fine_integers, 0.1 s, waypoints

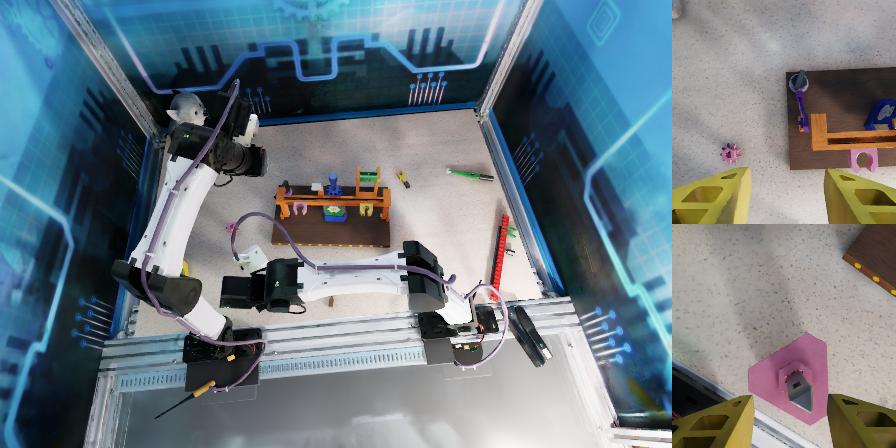R 101 164 161, 43 26 -86, 53 -85 1, 34. L 341 174 311, 49 -8 -87, -17 -99 0, 34. Camera -185 9 982, 46 -2 -89, -9 -100 -2
10057,16437,16107,-28007,-8030,-7606,3431,34055,17415,31089,29873,-2545,7906,3420

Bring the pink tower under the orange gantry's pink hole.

10779,16471,15218,-28005,-8145,-7591,3396,34037,17509,31122,29911,-2584,7967,3470
